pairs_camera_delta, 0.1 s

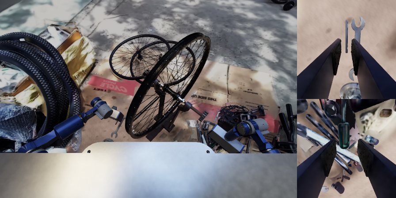R 391 274 833, 3 51 86, 70 61 -38, 36. L -217 125 930, 7 36 93, 92 33 -20, 16. Base. Camera 918, 0 -54 -84

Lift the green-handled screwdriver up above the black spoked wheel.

R: position x=+0 y=+0 z=+0 rotation rx=-0.1 ry=+0.1 rz=+0.1 grip=+1 | L: position x=+0 y=-7 z=-11 rotation rx=+0.1 ry=+0.1 rz=+0.0 grip=-1 | base forward=+0 left=+0 turn_left=+0.0
